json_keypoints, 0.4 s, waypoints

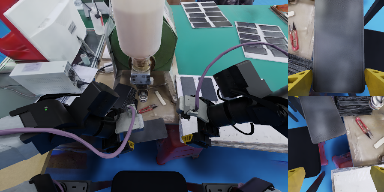R 204 -124 179, 11 57 -82, 99 -15 2, 91. L 180 61 142, 10 -54 -83, -98 -21 2, 71. Camera 58 5 561, 54 2 -84, 2 -100 -1
{"right": {"points": [190.6, -192.2, 277.3, 149.1, -115.4, 178.0, 258.3, -132.5, 180.8]}, "left": {"points": [168.1, 125.8, 242.2, 135.6, 51.2, 143.0, 224.4, 70.2, 141.3]}}

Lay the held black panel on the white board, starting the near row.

{"right": {"points": [191.6, -173.4, 280.0, 138.1, -102.2, 182.2, 249.5, -105.2, 182.5]}, "left": {"points": [174.4, 106.1, 250.2, 140.1, 30.9, 153.5, 224.1, 38.4, 154.7]}}
